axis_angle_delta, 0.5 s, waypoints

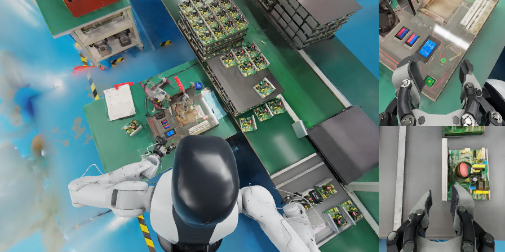R -9 -713 139, 34 -67 -66, -89 -45 -1, 31. L 313 170 183, 76 -38 -53, -44 -90 0, 59. Camera 77 23 1299, 31 0 -95, 3 -100 1

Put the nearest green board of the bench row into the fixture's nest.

right position: 3.2 4.0 4.8; rotation: 0.02 0.13 0.99 8.6; gripper: 3.2
left position: 0.0 0.0 0.0; rotation: 0.85 0.35 -0.40 0.1; gripper: 6.0
